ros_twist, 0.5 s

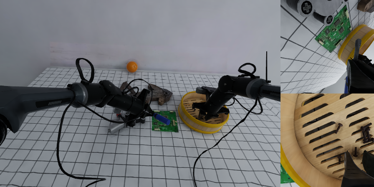R 390 -280 39, 11 0 -99, -18 -98 -2, 22. L 348 -22 111, 25 -69 -68, 64 -41 65, 5. Camera 23 30 512, 74 -2 -68, 1 -100 4

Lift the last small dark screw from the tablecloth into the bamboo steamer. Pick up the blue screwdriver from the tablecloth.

right_twist: {linear: {x: -0.001, y: 0.000, z: -0.001}, angular: {x: 0.00, y: 0.00, z: 0.00}}
right_gripper: {position: 0.022}
left_twist: {linear: {x: 0.003, y: 0.003, z: -0.003}, angular: {x: 0.00, y: -0.01, z: -0.01}}
left_gripper: {position: 0.000}
